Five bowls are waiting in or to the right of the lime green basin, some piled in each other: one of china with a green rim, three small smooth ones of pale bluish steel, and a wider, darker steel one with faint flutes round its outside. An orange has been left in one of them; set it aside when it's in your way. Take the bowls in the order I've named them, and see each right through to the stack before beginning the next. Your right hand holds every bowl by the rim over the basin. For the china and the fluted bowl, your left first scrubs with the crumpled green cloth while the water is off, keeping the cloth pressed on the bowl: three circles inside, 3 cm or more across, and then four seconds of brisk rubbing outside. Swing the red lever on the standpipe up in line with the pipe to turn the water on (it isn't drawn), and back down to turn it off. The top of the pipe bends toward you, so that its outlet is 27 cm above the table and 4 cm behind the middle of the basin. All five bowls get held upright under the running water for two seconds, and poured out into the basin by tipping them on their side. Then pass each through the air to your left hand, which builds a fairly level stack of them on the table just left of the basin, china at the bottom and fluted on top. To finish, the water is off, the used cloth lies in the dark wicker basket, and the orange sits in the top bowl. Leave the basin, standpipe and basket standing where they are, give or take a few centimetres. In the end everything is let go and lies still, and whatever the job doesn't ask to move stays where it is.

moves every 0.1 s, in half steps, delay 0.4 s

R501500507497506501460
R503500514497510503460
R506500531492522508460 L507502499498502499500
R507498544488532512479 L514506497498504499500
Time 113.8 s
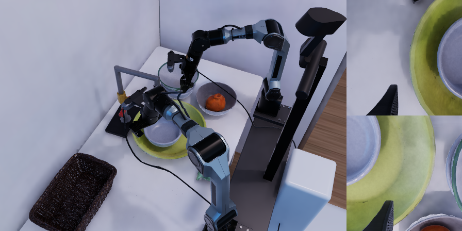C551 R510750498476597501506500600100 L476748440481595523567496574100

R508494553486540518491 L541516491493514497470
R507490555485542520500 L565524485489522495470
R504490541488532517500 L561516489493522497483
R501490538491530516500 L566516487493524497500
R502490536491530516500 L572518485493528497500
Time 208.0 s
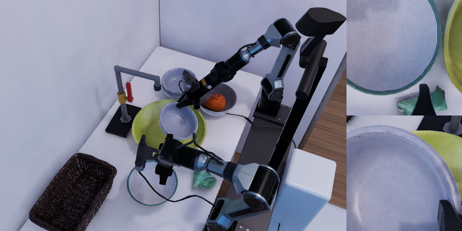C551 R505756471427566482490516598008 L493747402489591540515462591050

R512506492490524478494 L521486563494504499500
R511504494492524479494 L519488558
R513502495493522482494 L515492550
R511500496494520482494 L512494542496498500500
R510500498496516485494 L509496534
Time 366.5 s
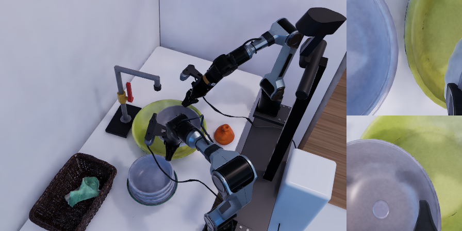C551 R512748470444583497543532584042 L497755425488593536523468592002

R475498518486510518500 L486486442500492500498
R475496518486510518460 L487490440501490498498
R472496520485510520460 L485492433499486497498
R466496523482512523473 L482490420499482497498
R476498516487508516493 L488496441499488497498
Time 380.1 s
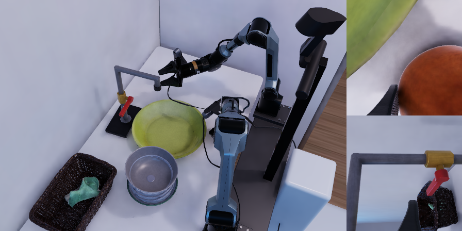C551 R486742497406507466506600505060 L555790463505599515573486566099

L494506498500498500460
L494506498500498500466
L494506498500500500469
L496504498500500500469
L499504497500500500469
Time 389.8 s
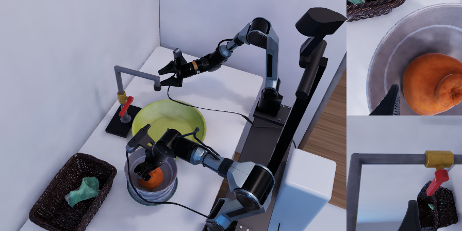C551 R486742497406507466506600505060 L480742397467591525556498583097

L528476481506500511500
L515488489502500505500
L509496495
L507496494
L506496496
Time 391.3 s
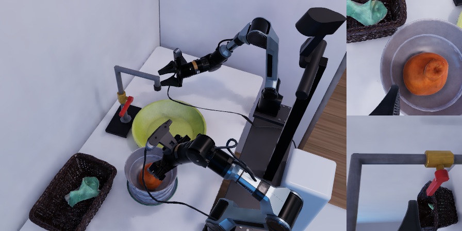C551 R486742497406507466506600505060 L489725390450579536556498583097

hold
hold
hold
hold
hold
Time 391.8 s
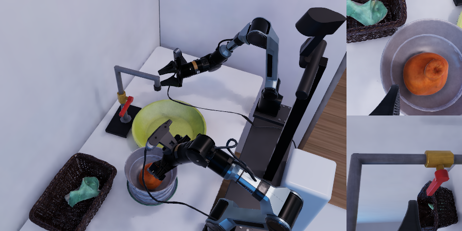C551 R486742497406507466506600505060 L489725390450579536556498583097

hold
hold
hold
hold
hold
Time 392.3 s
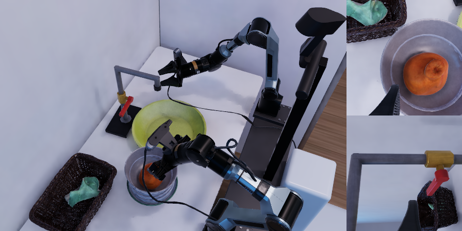C551 R486742497406507466506600505060 L489725390450579536556498583097

done
